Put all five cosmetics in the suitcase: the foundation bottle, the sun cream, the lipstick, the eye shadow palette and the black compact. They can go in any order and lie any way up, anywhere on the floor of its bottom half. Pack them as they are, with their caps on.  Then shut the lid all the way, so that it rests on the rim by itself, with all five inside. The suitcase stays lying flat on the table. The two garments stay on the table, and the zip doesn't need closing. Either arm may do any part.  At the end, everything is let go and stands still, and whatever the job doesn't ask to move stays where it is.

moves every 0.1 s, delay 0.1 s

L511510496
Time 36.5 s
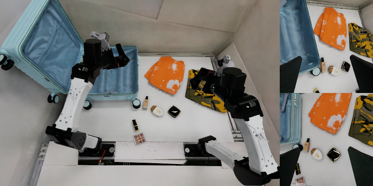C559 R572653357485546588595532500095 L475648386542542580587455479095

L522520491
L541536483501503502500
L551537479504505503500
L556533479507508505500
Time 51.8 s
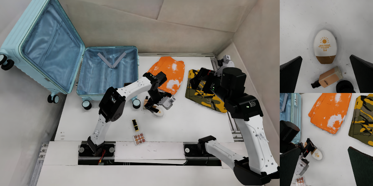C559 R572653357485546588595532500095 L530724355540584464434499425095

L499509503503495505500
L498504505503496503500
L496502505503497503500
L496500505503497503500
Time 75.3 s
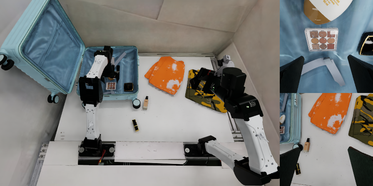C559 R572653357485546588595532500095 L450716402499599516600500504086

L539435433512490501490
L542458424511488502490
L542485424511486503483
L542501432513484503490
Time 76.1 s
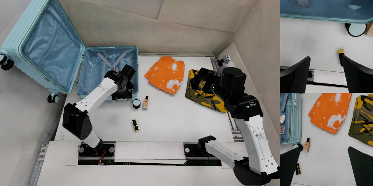C559 R572653357485546588595532500095 L477703352491594533599504515061

L537535450517480501500
L534540452516480501500
L528541462514483500500
L522542471512485499500
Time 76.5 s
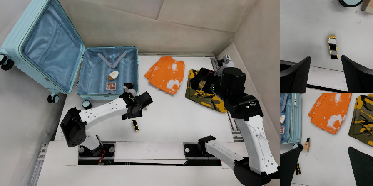C559 R572653357485546588595532500095 L490714332486590542597504522061

L514539486509487499500
L507534496508490499500
L503522503507492499500
L500513505506495500500
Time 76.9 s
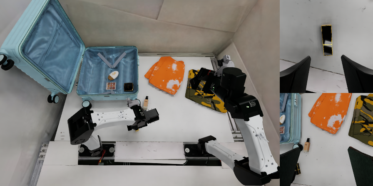C559 R572653357485546588595532500095 L494724327484589544595502531061

L499507505505497501500
L497506505505498502500
L496506504504499503500
L495506504504499503500
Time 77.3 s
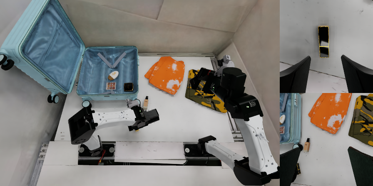C559 R572653357485546588595532500095 L495724327485588545594499533061

L495506502503500503500
L495504502503500503500
L498502501
hold
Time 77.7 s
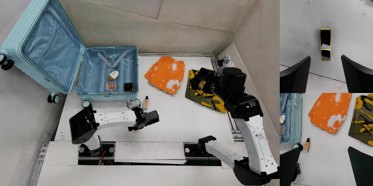C559 R572653357485546588595532500095 L494726328482586548594501534061

hold
hold
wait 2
L498511504499499500500
L495523508
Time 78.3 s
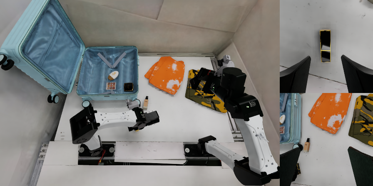C559 R572653357485546588595532500095 L494726328482586548594501534061

L495530509
L496531511
L502518510
L505508508500501497500
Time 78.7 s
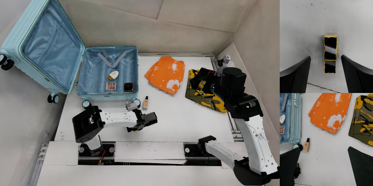C559 R572653357485546588595532500095 L491736330479586547593503535061

L505501505500501497500
L503500503
L500500502
L499500502
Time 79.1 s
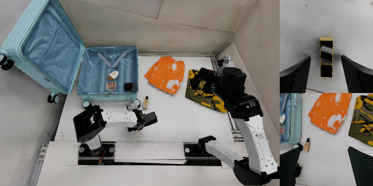C559 R572653357485546588595532500095 L493736331482586548594500535061

hold
hold
hold
hold
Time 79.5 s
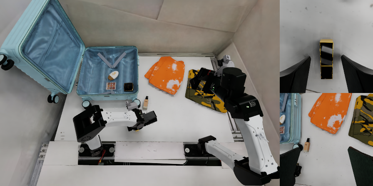C559 R572653357485546588595532500095 L492736331481586548594501534061

hold
hold
hold
hold
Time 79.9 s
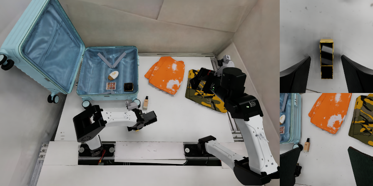C559 R572653357485546588595532500095 L492736331482586547594501534061

hold
hold
L500499500500500499460
L500499500500500499460
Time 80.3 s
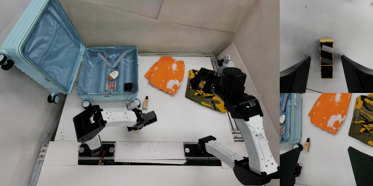C559 R572653357485546588595532500095 L492736331482586547594501534049

L501499500500500499460
L501499500500500500477
L501499501500500500479
L501499501501500500479
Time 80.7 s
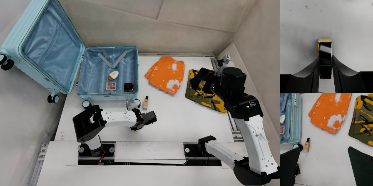C559 R572653357485546588595532500095 L492736331482587547594501534022

L501499501501500500479
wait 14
L501484503
L501469504
L498446516500501499490
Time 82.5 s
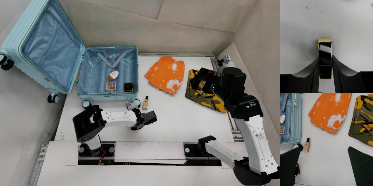C559 R572653357485546588595532500095 L493734331482586547594501534022

L493431527499502500490
L483429543498504502490
L478436551497507505490
L475451556495511507490
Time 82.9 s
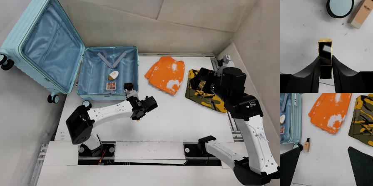C559 R572653357485546588595532500095 L494711346486585552593493536022

L477462559494514507490
L482475565492517506490
L486485570492518506490
L489494574492519504490
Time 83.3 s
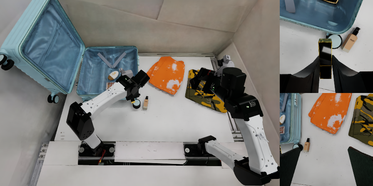C559 R572653357485546588595532500095 L486697369485584552595498531022

L491499577493520502490
L492508578494520501490
L493514580495520500490
L494526578495519499490
